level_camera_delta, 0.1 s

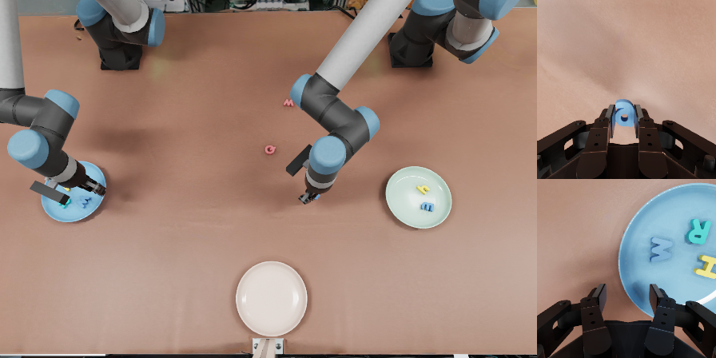R -541 964 322, 0 100 0, -91 0 41, 49. L 114 979 307, 0 100 0, 69 0 73, 21. Camera 1048, -2 94 34, 100 2 0

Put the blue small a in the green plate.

R574482521500502500501 L548483495500500500480
